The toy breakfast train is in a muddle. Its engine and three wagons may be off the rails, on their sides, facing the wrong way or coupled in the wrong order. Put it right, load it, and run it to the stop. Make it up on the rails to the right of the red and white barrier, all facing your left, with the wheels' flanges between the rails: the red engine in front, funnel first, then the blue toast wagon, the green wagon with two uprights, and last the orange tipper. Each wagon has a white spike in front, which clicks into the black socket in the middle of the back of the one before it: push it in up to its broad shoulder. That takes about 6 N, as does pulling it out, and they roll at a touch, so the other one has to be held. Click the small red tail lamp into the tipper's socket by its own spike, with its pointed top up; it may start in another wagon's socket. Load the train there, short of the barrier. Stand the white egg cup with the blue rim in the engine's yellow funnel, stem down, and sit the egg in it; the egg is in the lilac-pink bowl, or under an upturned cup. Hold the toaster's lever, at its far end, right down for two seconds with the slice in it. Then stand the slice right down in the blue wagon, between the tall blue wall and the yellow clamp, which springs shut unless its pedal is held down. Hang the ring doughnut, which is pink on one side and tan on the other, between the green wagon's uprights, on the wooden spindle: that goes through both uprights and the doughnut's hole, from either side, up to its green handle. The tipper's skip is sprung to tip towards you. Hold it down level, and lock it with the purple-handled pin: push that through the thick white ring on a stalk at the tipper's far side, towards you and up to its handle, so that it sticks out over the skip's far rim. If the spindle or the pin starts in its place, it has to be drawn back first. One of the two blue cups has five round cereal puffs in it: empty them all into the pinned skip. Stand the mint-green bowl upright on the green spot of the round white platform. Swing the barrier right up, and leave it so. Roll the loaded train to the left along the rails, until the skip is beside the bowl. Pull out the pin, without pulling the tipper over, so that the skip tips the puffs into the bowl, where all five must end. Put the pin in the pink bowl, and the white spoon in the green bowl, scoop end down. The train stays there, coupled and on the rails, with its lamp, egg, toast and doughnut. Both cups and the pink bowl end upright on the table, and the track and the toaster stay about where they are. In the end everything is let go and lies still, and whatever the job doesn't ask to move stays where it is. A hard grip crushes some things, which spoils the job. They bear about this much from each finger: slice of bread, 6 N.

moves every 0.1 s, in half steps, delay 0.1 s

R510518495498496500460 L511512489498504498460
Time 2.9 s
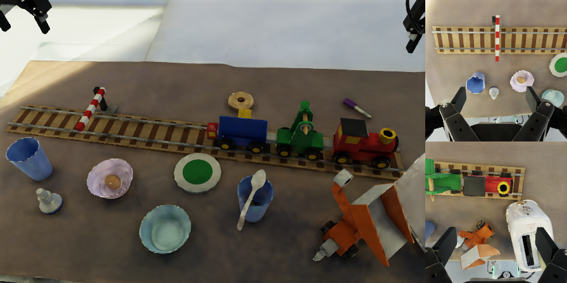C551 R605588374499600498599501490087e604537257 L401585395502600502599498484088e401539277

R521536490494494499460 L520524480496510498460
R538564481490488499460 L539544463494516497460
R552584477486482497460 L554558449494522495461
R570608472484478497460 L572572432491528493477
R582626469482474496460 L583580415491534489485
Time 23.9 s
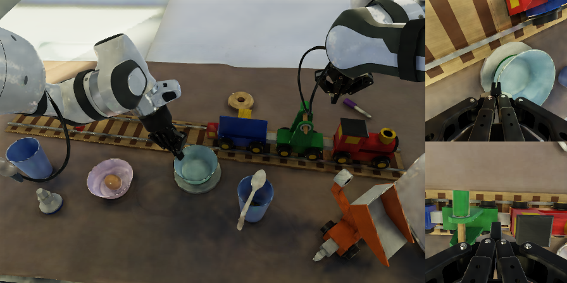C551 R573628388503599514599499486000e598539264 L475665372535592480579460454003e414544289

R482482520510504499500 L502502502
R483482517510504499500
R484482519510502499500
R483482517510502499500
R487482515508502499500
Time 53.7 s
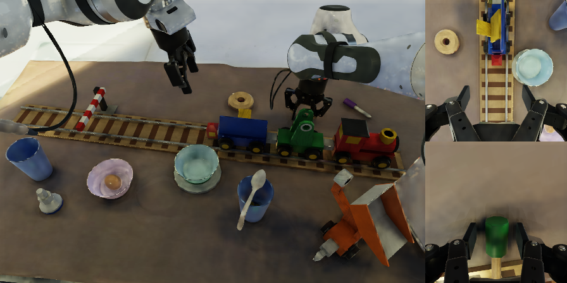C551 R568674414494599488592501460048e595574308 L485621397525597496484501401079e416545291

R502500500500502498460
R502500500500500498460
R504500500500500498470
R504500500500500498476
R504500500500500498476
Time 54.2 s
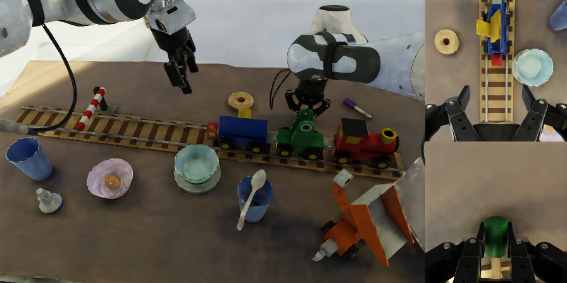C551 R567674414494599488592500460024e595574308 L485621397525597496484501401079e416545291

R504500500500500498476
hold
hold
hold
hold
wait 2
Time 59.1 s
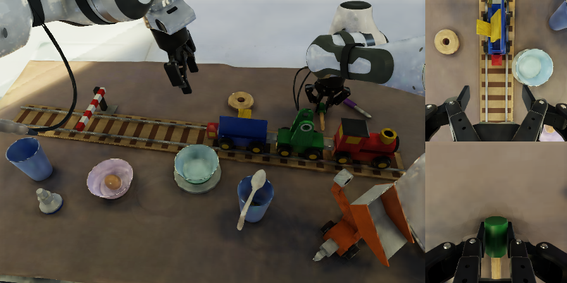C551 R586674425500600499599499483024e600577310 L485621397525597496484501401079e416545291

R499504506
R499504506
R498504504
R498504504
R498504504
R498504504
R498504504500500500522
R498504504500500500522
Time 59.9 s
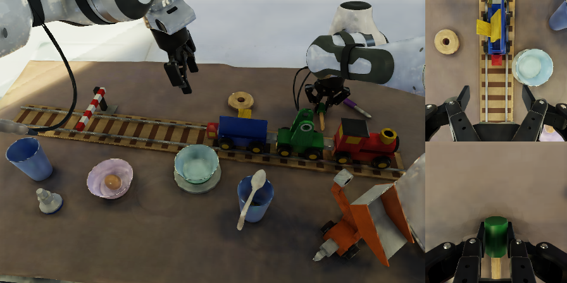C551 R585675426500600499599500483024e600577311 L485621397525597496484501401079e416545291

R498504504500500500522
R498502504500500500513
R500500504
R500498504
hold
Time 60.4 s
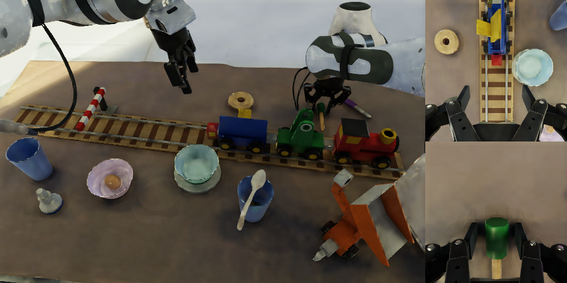C551 R585675426500600499599500483046e600578311 L485621397525597496484501401079e416545291

hold
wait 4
R500480500 L516502499
R500460498 L534504497
R501430494500504500500 L562506493
R501406488498508500500 L586506493
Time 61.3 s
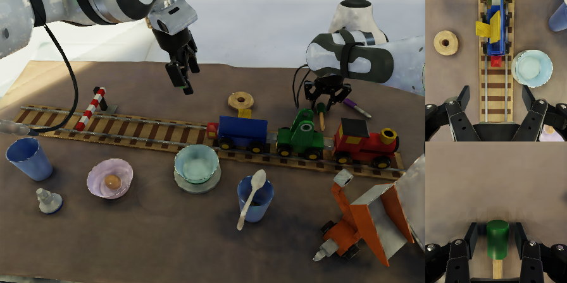C551 R585673428500600500599500483046e600577311 L487622396525597496484500401079e417546292

R506374471496526500500 L610508495
R506350457496542500500 L626510497
R507334445496560500500 L643512500
R509326437496568502500 L651514501500500498500
R508326433496574502500 L649514503
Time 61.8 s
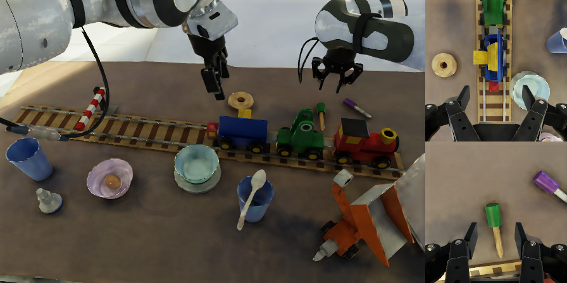C551 R587650426502600501593499464046e600571306 L508623392525597495483499401079e424550296

R506330431496576504500 L641512504
R507348415498580504500 L621510506
R512364401499584506500 L605506505
R521408368497584506500 L581502507
R532446337497584506500 L565500506
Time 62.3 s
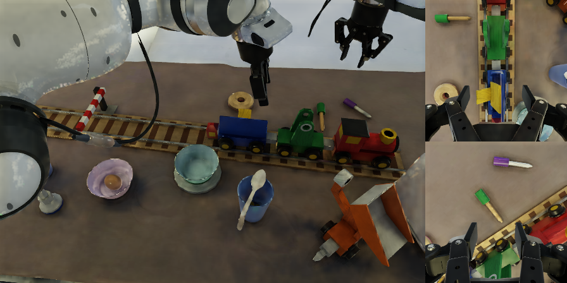C551 R592620417503600502566499425046e600558295 L532625390526597495483500401079e435559303

R537504318497586508500 L539498509
R536546312499588508500 L521496510
R528590331501584510500 L507496509
R519618352501578510500 L501494508
R512620379501568510500 L498494504
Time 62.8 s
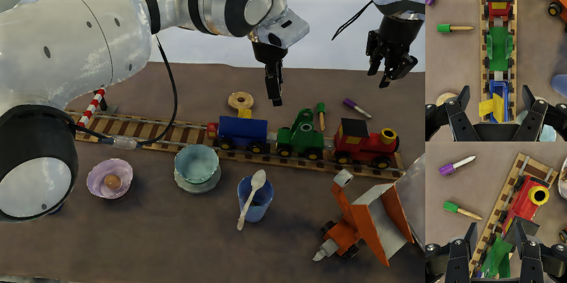C551 R600622393505600499520498402046e602544276 L539626390526596495483500401079e439564305

R506614401501560510500 L498496504
R501588422503550510500 L498498504
R498564434503542510500
R496532448503530510500
R492508458503522510500
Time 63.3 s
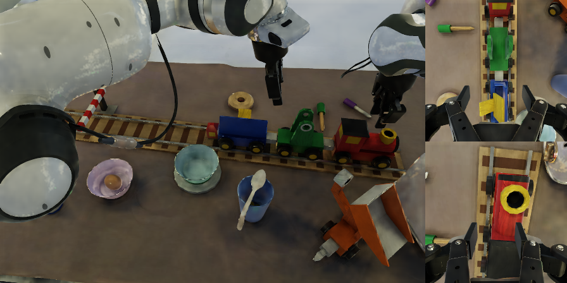C551 R603642382505600498491498400046e602541269 L539626390526596495483500401079e439564305

R489494467505516510500
R487490471505512510500
R487492471503510510500
R489494471503510510500
R490496473503510510500
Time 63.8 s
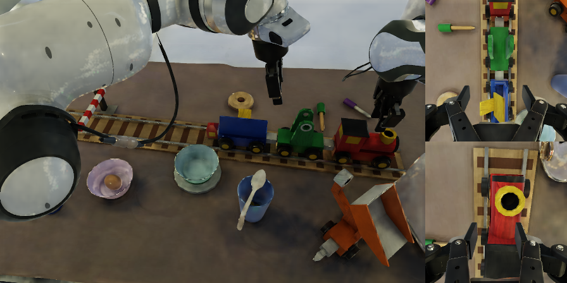C551 R604643381504600498487499401046e602540267 L539625391525597495483500401079e439565306

R490496473503510510500
R490496473503510510500
R490496473503510510500
R490496473503510510500
R494496472503508508500
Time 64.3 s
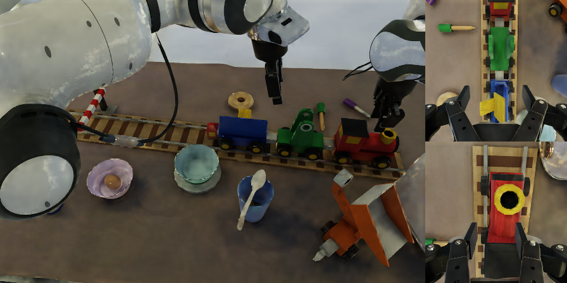C551 R603643380503600499486499401046e603540267 L539625391526596495484499401079e439565306

R496498476500506504500
R497500484
R495504492
R496506496
R498506498
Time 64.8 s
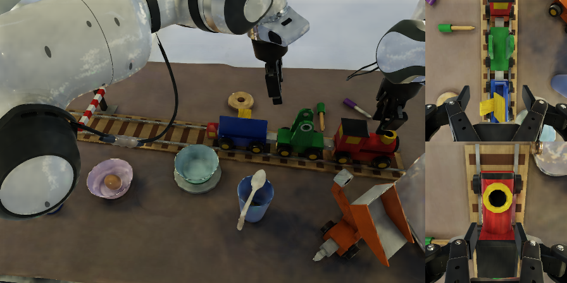C551 R602641377501600500483500401046e603539263 L539625391526596495483499401079e439565306

R498506498
R498506500
R498506500
R498506500
R498506500
R498506500
R498506500
R500504500
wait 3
R500518502500500500524 L519510492
R500534500500500500524 L539520485
R500546500500500500523 L564534478
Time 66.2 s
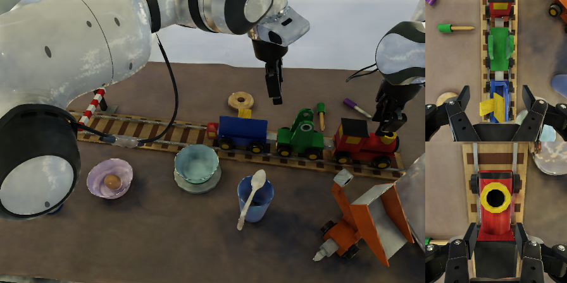C551 R602642377500600500483500402053e603539263 L539626390526597495483499401079e440565306

R500552502500500500510 L584544475
R500550504 L595548480
R501548506 L589554490
R501544506 L578556499
R501540508 L563552509504498496500
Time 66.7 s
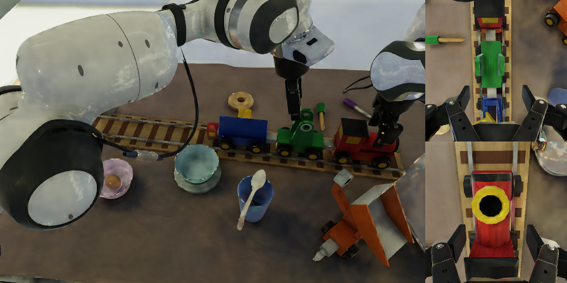C551 R602650376500600500482500402070e603539265 L551633383524597494482498402079e446570306

R501536508 L547548512504498496500
R501532508 L535540515504496496500
R501530508 L527532514504496496500
R501524508 L523524512504496496500
R501518508 L523518510504496496500
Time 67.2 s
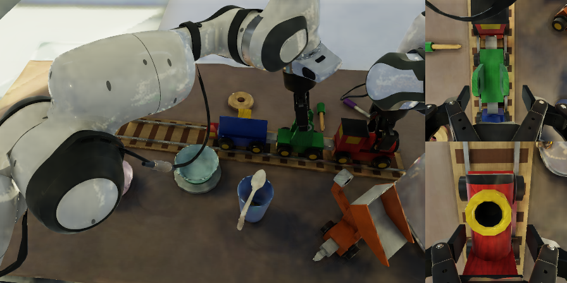C551 R602655375500600500482500402070e602540267 L556642383524597493482498402079e450576308

R501512508 L523518508
R501510510 L523520506
R501508510 L521524506
R501508508 L521526506
R501506508 L519520506
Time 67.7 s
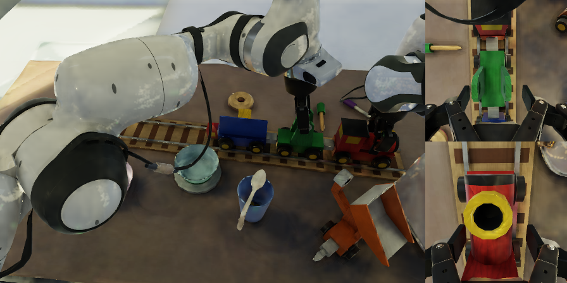C551 R602656376500600500482500402070e602540267 L557645384524597494482498402079e450577308

R501506508 L517514507
R501506508 L515508507
R501506508 L515506507
R501506508 L515506507
R501504508 L515506507
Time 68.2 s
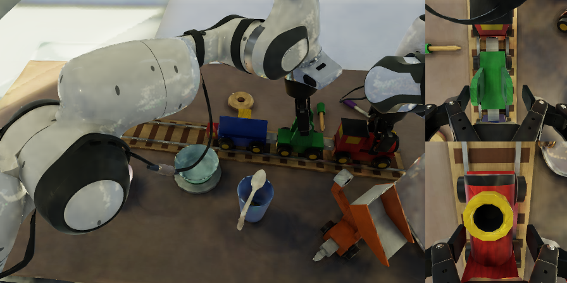C551 R602657376500600500482500402070e602540268 L558646384524597494482498402079e451578309

R501500508 L515506507
R501498506 L515506507
R500496504 L510506505
L506504503
L502502504
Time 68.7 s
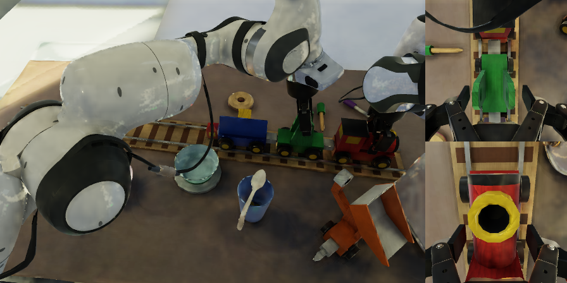C551 R602658377500600500482500402070e602541269 L559647384526597495483499401079e451579309

hold
hold
hold
hold
hold
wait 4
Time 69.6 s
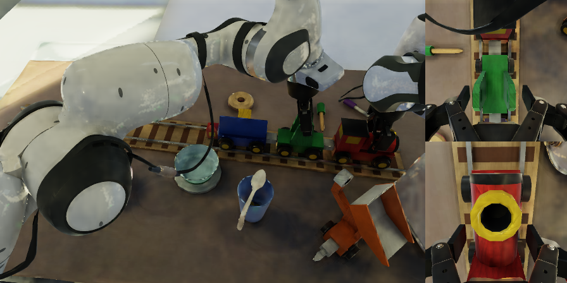C551 R602657377500600500483500402070e602541269 L560647384526596495483500401079e451579309

hold
hold
R500500498498502500460 L500500500500500500460
R500500498500502500460 L502500500500502500460
R500500500500502500460 L502500500500502500460
R500500500500502500460 L502500498500502500460
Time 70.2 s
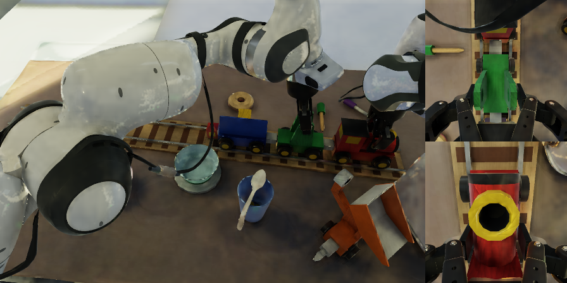C551 R602657377500600499483500402050e602541269 L559647385526597495484500401057e451579309

R500500498500502500460 L502500498500502500460
R500500498500502500460 L502500498500502500460
R500500498500502500460 L502500498500502502460
hold
hold
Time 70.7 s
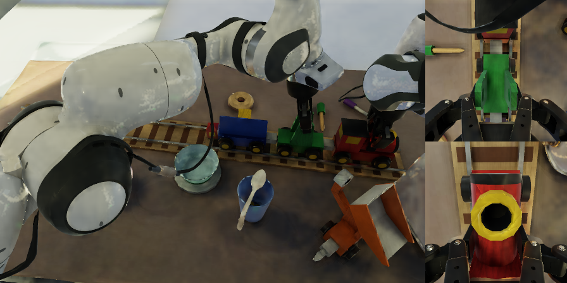C551 R602657377500600500482500402047e602541269 L560647385526597496484500401052e451579309

hold
hold
hold
hold
hold
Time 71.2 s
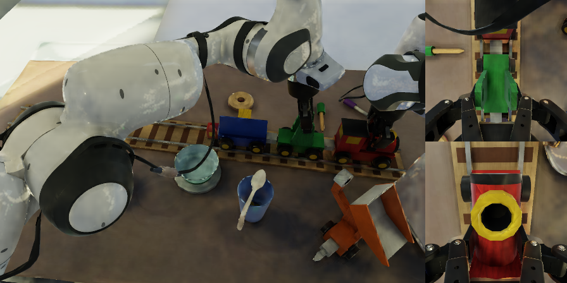C551 R602657377500600500482500402047e602541269 L560647385525597496483500401052e452579309

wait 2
L486500501
L476500502
L464500505
L454502506
L442500507
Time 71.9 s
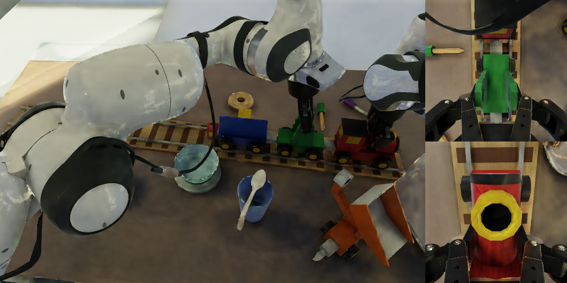C551 R602657377500600500482500402047e602541269 L559647385525597496483500401052e452579309

L436500507
L444500507
R504502498 L444500507
R504502498 L448500506
R504502498 L454500504
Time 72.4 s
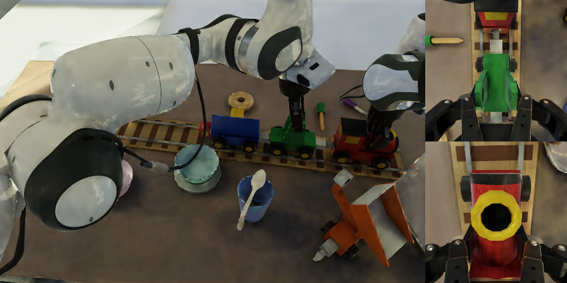C551 R602657377500600500481500402047e602541269 L554647386523597495483499401052e449575308

L464500503
L466500503499500494490
L466500503499500494490
L466500503499500492490
L466500503499500492490
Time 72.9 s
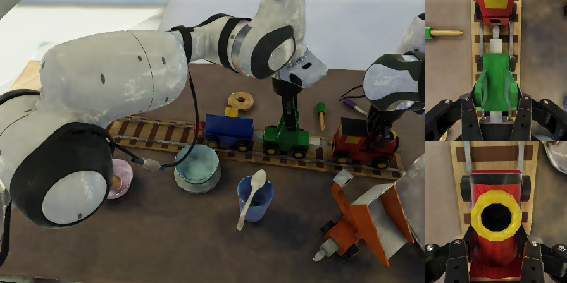C551 R602657377500600500481500402047e602541269 L550647386522597496483499401052e446573308

L472500502499500492490
L476500500499500492490
L482500500499500492490
L486500499499500492490
L486500499499500492490
